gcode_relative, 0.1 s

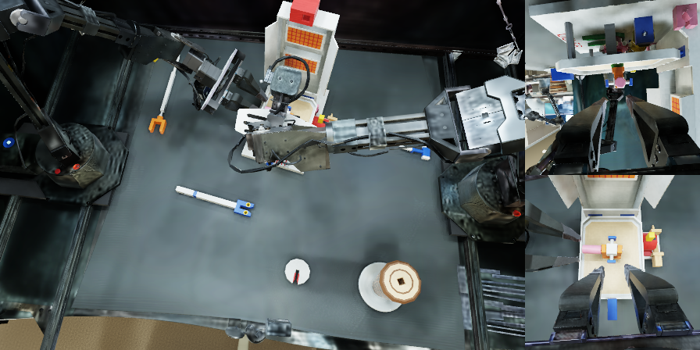R 91 9 134, 67 -13 -73, -18 -98 1, 25. L 141 58 116, -25 -85 -47, 95 -30 4, 23. Camera -305 21 802, 38 2 -93, 9 -100 1

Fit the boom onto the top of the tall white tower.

T1 G91 G1 X-2.3 Y-8.2 Z8.6 A-1.0 B1.8 C3.3 S25.9
T2 G91 G1 X-10.2 Y-1.2 Z7.7 A-1.0 B-2.1 C-3.2 S23.5
